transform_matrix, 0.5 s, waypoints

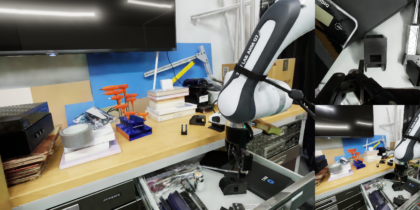R 446 -33 288, -2 -1 -100, -92 38 1, 64. Camera 98 374 652, 91 -34 -23, -36 -93 -7
matrix: -0.383 -0.924 -0.018 0.446 -0.924 0.383 -0.012 -0.033 0.018 0.012 -1.000 0.288; gripper: 0.064

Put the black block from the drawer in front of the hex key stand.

matrix: -0.342 -0.940 0.000 0.457 -0.940 0.342 0.002 -0.036 -0.002 0.001 -1.000 0.223
